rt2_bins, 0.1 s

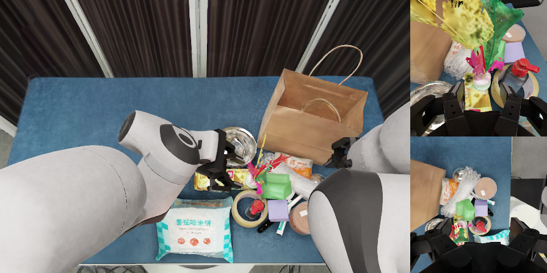R 334 -254 312, 2 0 -100, -100 -1 -2, 85. L 415 -92 114, -7 -73 -68, -100 9 1, 55. Camera 199 -23 872, 38 3 -92, 4 -100 -1

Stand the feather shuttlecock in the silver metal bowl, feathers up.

0 128 128 128 128 128 128 0 128 128 128 128 128 128 90
